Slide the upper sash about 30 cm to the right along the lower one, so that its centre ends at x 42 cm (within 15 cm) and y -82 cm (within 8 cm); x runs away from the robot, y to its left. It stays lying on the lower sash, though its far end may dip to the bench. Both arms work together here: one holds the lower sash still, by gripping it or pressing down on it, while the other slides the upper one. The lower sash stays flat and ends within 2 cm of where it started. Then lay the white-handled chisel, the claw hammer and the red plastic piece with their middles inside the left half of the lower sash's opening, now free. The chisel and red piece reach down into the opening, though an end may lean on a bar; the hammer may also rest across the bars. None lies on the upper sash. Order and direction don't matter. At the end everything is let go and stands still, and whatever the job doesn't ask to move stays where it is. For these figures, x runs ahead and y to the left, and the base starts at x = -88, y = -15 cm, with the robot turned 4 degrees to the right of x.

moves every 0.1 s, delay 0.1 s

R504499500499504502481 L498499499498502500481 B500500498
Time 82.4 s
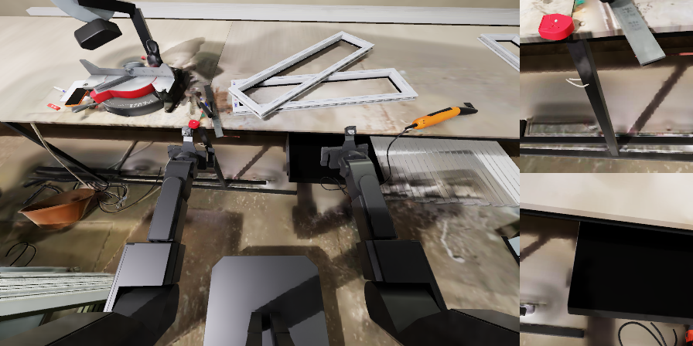C559 R572628354508554584599487499099e578606236 L442628353494553584599513499100e433605236

R509498499497508503481 L496496500497504500481
R513495500497512505491 L489493500497506501490
R513491501497515506500 L484490500496508502500
R515487504497517507500 L483486501496509502500
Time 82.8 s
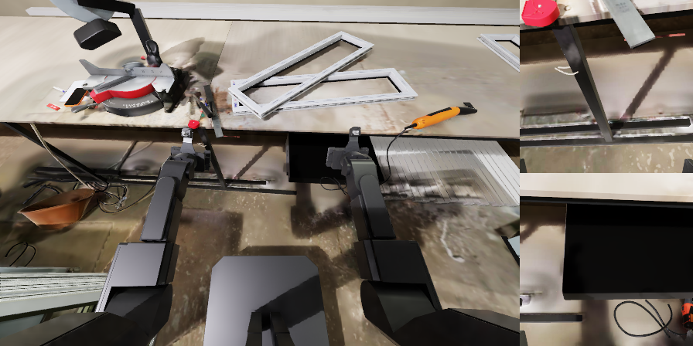C559 R578631350518562576598492484079e575606237 L441630351502561579599512488080e428604236

R516484506499517507500 L483484503497509502500
R517484506499517506500 L483484503497508502500
R517488503497517506500 L483486503496508502500
R515488504497516507500 L483486503496508502500
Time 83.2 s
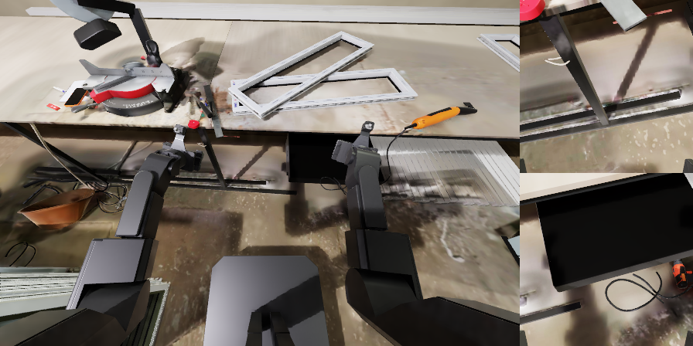C559 R585628350530569566592499460079e569607242 L437627350512568573596512473080e418600238

R516489504497516507500 L483487503495508502500
R517490504496517507500 L483488502495508502500
R517493503495517507500e499494525 L482491502495508502500
R515495503496516507500e502493525 L482492501495508502500
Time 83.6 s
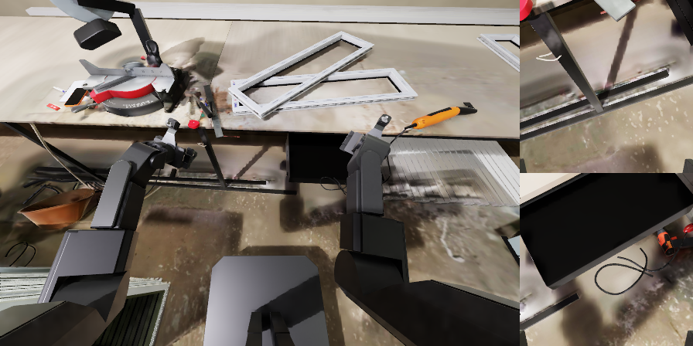C559 R592624350537576553578505438079e565605250 L433624349520574565591511460080e410594241

R516495503495515505500 L483492501495508502500
R517494503495516505500 L484492501494508502500
R519493504496517506500 L485492501494508502500
R519494502495517507500 L485492502494508502500
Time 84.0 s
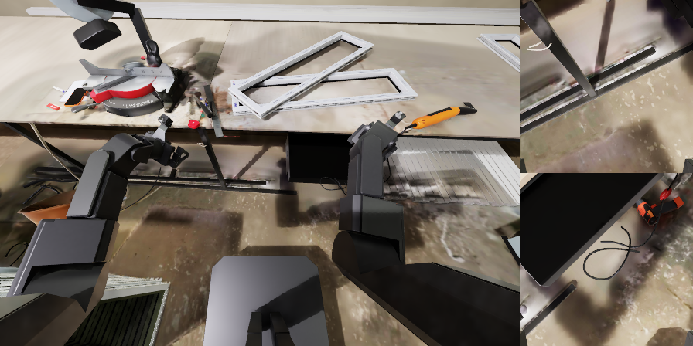C559 R599621349541583538561506421079e565602260 L428621348526580555585508447080e402588245

R516496502494516507500e506488527 L485493501494508502500
R517496502494516507500e507486527 L485493501494508502500
R519495502494516506500 L485493500494509502500
R525494501495517506500 L484494501494508502500
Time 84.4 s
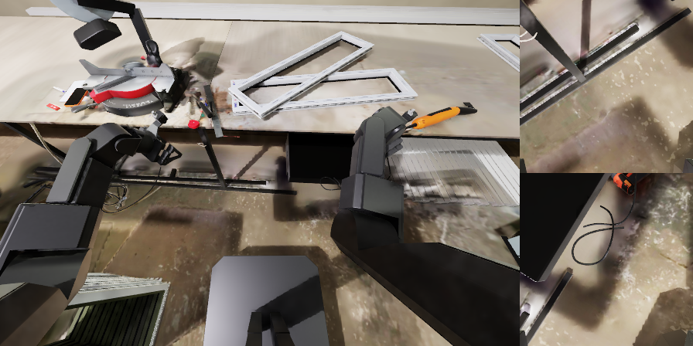C559 R601621349538589524544506410079e565598268 L424620347531584544577505437080e397583250

R525495501495517505500 L483495501494508501500
R525500500494516505500 L485502503495506501500
R523505501494513505500 L485508505496503502500
R519504500496508503500e498489517 L492507504497502501500
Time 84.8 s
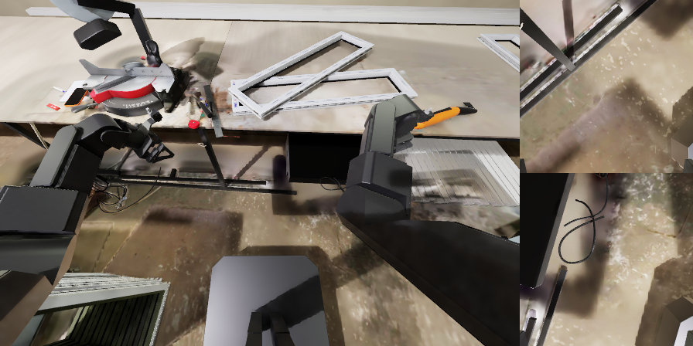C559 R609620349534594510522502402079e567593277 L420619347534588534570501428080e393577255

R514507499498503501500e493494509 L495506504
R506510501500502502500 L498504505
R498513503 L501504504
R499511503 L503503504
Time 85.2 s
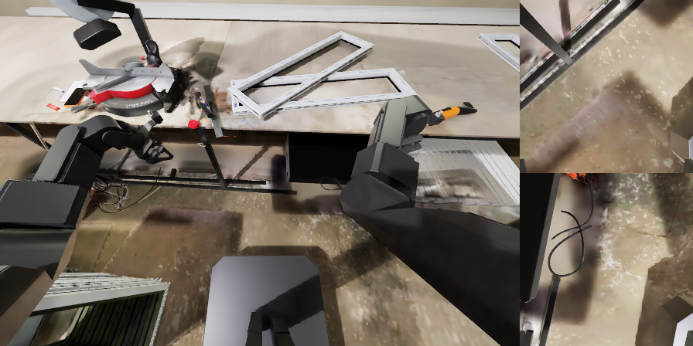C559 R616623348534594505516499401079e568590281 L417623347533589531569500428080e393576257

R501507503 L503502505
R502504503 L503502505
R503504503e496497505 L505502505
R504505503e495497505 L506502505
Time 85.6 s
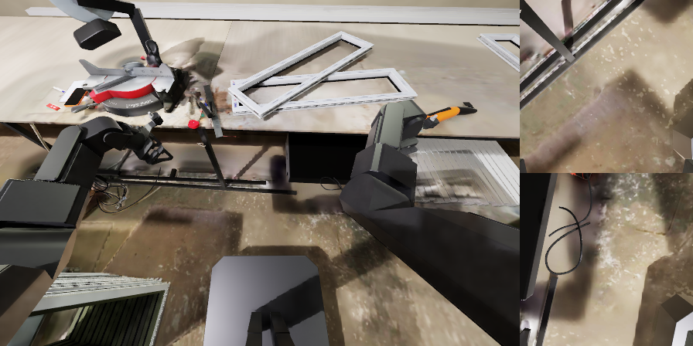C559 R617625348534594505517499401079e568590281 L417624347532589532570500428080e393575258

R500505503 L507502505
R496503504 L508501504
R495501504 L507500504
R496499504 L507499504
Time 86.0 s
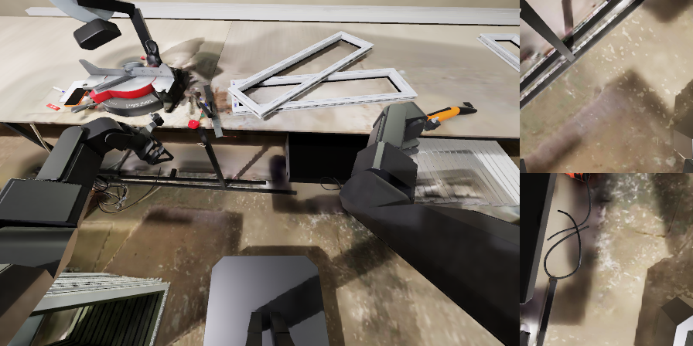C559 R618627348534594505516499401079e568590281 L417625348532589532570500428080e393576258

R497499504 L507499504
R497499504 L507499504
R497500503 L505499503
R498501501 L502500501
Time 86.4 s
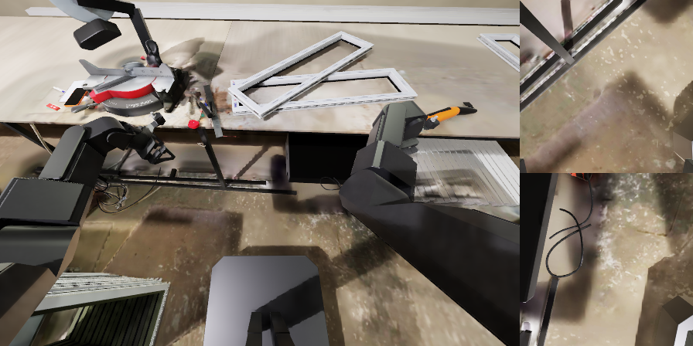C559 R618626349534594505516500401079e567590282 L418625349533589532569500428080e394576259

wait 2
B505498499
B510497499
B514495500
B518494499
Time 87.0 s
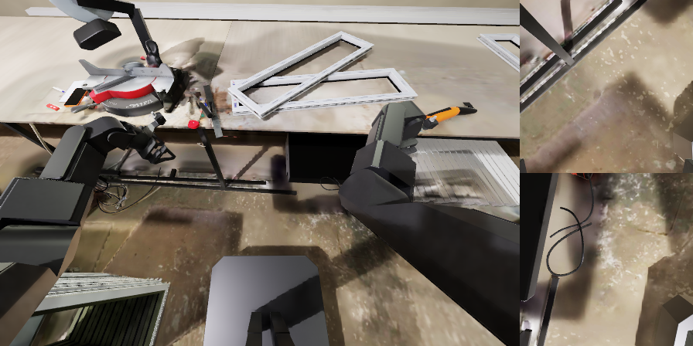C560 R617627346533594505516500401079e567590280 L418625347533589532569500427080e393577258

B519493499
B520492499
B520492499
B520492499
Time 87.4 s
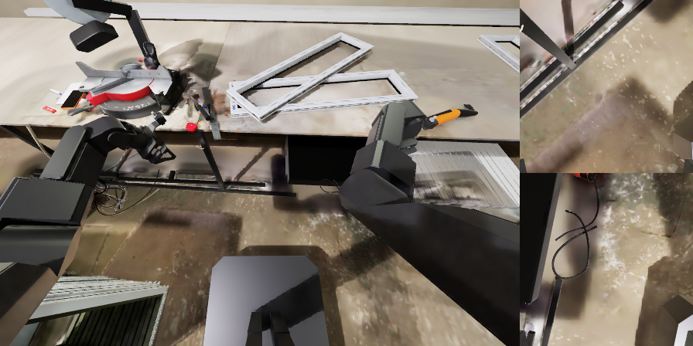C560 R617626350533594505517500401079e568589283 L418624348533589532570500428080e395575258

B520492499
B520492499
B519492499
B519492499
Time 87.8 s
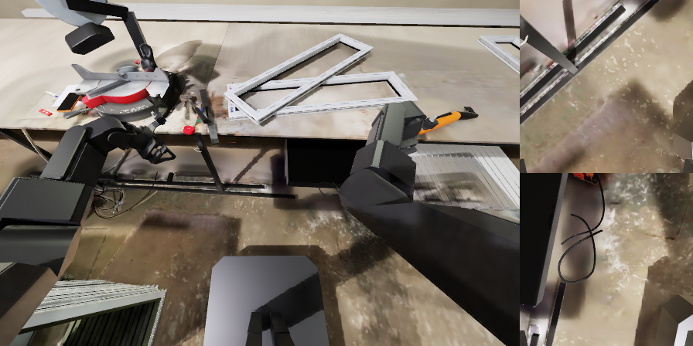C560 R617629348533594505516500401079e567592281 L418627348533589532569500428080e394579258

B519493499
B520493499
B520493499
B520492498
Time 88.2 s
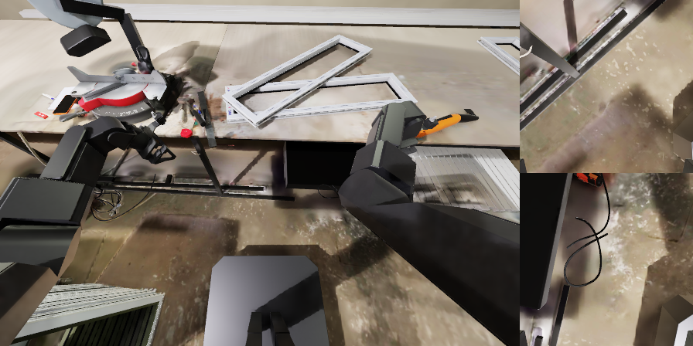C560 R620627346533594505516500401079e569590279 L421625347533589532569500427080e396576257

B520492499
B520492499
B520492499
B520493499
